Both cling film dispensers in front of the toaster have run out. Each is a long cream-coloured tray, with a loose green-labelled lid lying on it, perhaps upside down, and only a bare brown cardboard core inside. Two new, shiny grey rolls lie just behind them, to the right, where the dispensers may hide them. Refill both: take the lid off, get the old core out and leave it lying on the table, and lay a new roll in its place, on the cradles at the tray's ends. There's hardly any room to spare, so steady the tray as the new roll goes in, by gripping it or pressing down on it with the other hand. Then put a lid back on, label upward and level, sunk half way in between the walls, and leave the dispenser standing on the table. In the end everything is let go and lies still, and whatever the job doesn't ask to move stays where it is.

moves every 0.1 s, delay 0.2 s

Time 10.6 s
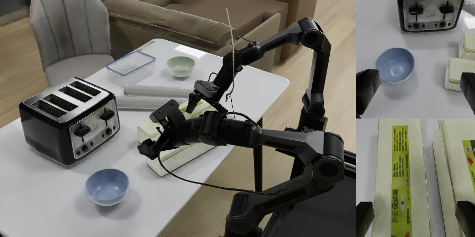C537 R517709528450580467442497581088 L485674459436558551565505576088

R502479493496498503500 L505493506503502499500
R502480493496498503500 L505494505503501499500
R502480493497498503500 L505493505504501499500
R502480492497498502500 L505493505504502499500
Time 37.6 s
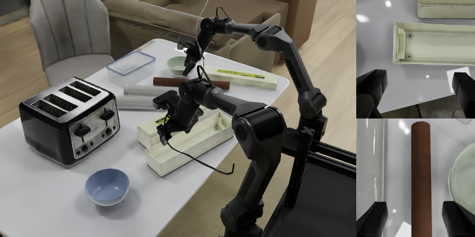C537 R503710615456589506511499599058 L499699491477594527577500564071

R442485453502499512500 L499513499
R445481452502499513500 L499503498
R446476451502499514500 L500501498
R454474455501500514500 L500501497
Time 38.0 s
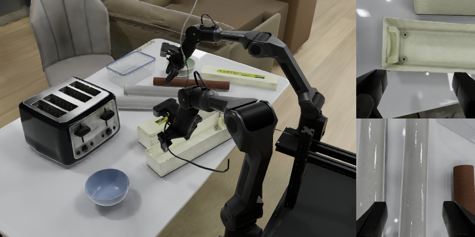C537 R487712600451587504507500600058 L498705493478594525576500565071

R461473461501500513500 L500501497
R475473479501501510500 L499501497
R486472494502502508500 L499501497
R493472505502502507500 L500501497
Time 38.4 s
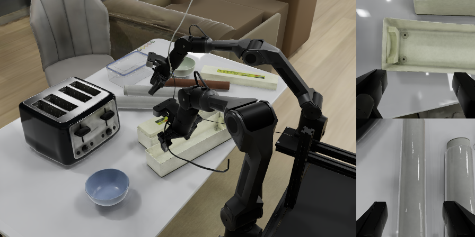C537 R472713581444583501503502600058 L498705493478594525576500565071

R495471508502502507500 L499501497
R496472507502502507500 L499501497
R496472507502502507500 L499501497
R496472507502502507500 L499501497
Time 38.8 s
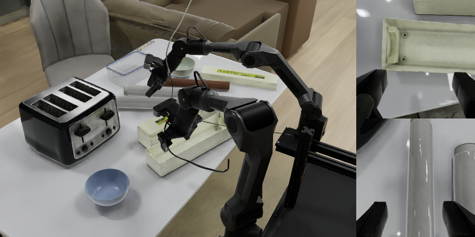C537 R471713581443582501504502600058 L498705493478594525576500565071

R496472507502502507500 L499501497
R496472507502502507500 L500501497
R496472507502502507500
R497473507502502507500
R497475506502502506500
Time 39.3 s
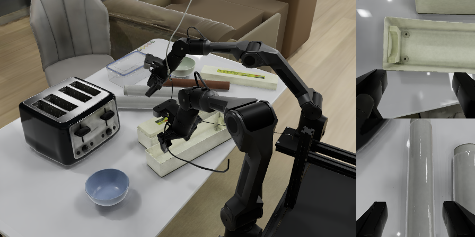C537 R471712581443582501504501600058 L498706492477594525576501565071

R498479504501502504500
R499484503501501503500
R499485503501501503500
R500487503
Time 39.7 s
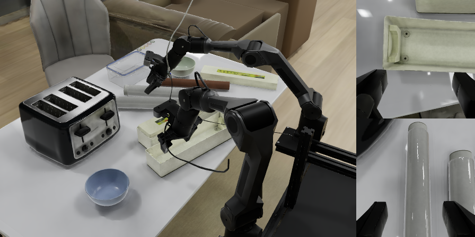C537 R471709582441580502505501600058 L498706492477594525576502565071

R500487503
R500487503
R500487503
R499487503
R500487503
R500486503
R499487503
R500487503
R500487503
R492500504501502501500
R485513505500503500500
R483528505500503497500
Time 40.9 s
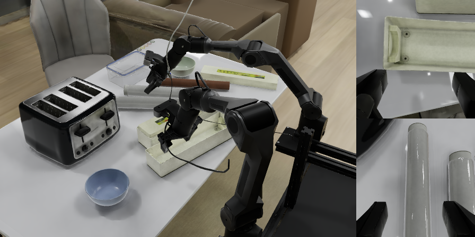C537 R470709582440580503505501600058 L498705492477594525576502565071

R486541502500502494500
R492537501500501493500
R496527498500500495500
R499515497501500497500
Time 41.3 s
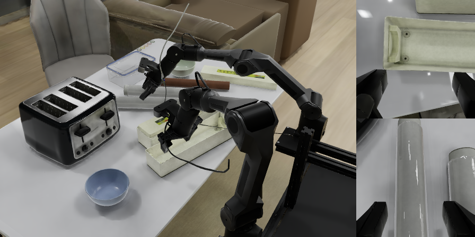C537 R465723585444583504508501600058 L498705492477594525576502565071

R499506498501500498500
R498501498
R498498498
R501498498
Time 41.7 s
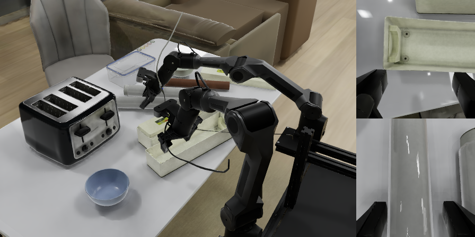C537 R465729584447585504508501600058 L498705492477594525576502565071

R502498498501499499500
R501496498
R499491499
R499490499
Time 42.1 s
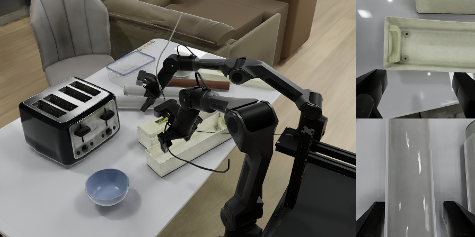C537 R466732584449586503509501600058 L498705492477594525576502565071

R499490499
R499491499
R500491498
R500491498
R500492498
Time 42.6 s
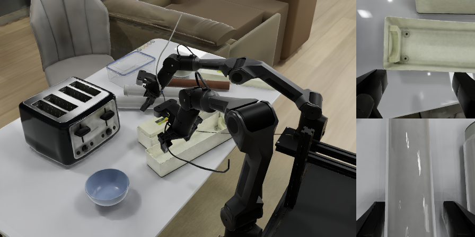C537 R466732584449586503509501600058 L498705492477594525576502565071

R500492498
R500491498
R500492498
R500492498
R500492498
R500491498
R502489500503499500500
R504486501504498499500
R503486501503499499500
R502486500
R501486500
R500486499
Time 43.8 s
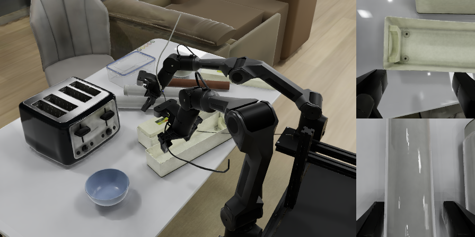C537 R467732585450587504508499600058 L498705492477594525576502565071

R498490498500499502500
R496492497499500503500
R496492497
R496492497
R497491498
R497491498
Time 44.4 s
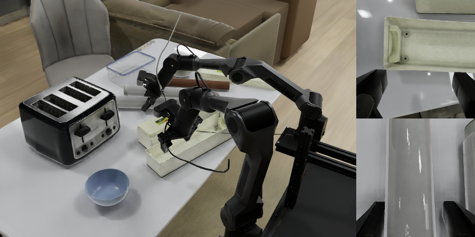C537 R466732585450586504508499600058 L498705492477594525576502565071

R497492498
R497492498
R497491498
R497492497
R497491498
R497492498
R497492498
R497491498
R497491498
R496486496499500503500
R495481495498500504500
R496483495498500504500
R497485496499500503500
R498487497
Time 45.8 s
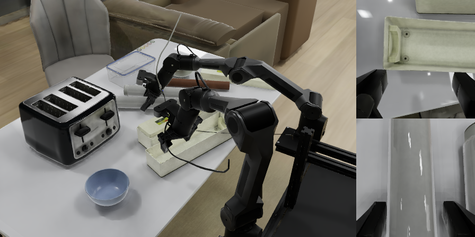C537 R466731584448586503508501600058 L498705492477594525576502565071

R498489498
R499492500501500501500
R500494501502500501500
R500494501
R499493501
R499491501
